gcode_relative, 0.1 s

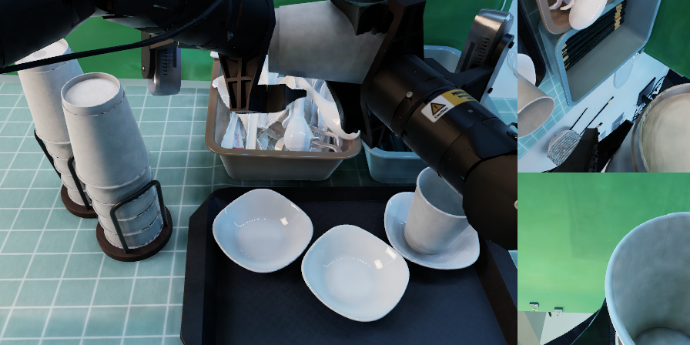R 387 -47 306, 90 44 -2, 0 -5 -100, 78. L 388 5 303, 58 -59 -56, 69 0 72, 94. Camera 13 39 526, 67 -1 -74, 0 -100 2

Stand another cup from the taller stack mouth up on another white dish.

T1 G91 G1 X0.0 Y0.0 Z0.0 A0.0 B0.0 C0.0 S75.2
T2 G91 G1 X-4.5 Y4.6 Z4.5 A0.2 B-0.1 C0.0 S94.9
